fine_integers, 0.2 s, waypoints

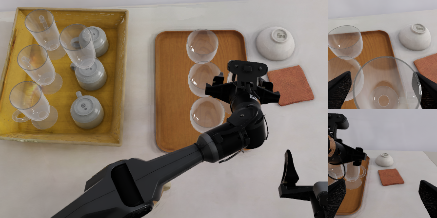R 187 -308 203, 98 -4 -21, -3 -100 4, 100. L 404 -196 128, 79 -13 -60, -16 -99 1, 83. Camera 12 -9 863, 40 0 -92, -2 -100 -1
18731,-30793,20266,24077,-31,19445,9980,40405,-19568,12754,27298,-2148,13709,8265

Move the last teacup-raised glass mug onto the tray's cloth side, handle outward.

18732,-30795,20264,24075,-29,19444,9980,39520,-18846,13941,27395,-2753,13452,8344
